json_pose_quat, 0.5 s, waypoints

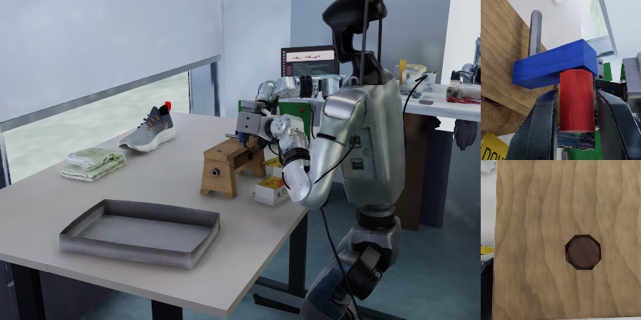R 327 -56 89, 3 64 -76, 100 -3 2, 73. L 281 19 162, 82 -53 -23, 2 -38 93, 18. Camera -339 1240 549, 45 -83 -33, -88 -47 0
{"right": {"position": [0.327, -0.056, 0.089], "rotation": [0.234, -0.671, -0.658, -0.251], "gripper": 0.073}, "left": {"position": [0.281, 0.019, 0.162], "rotation": [0.491, 0.739, 0.263, 0.380], "gripper": 0.018}}

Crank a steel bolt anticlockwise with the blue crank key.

{"right": {"position": [0.326, -0.055, 0.085], "rotation": [0.239, -0.677, -0.650, -0.250], "gripper": 0.033}, "left": {"position": [0.278, 0.050, 0.143], "rotation": [0.492, 0.741, 0.271, 0.368], "gripper": 0.000}}
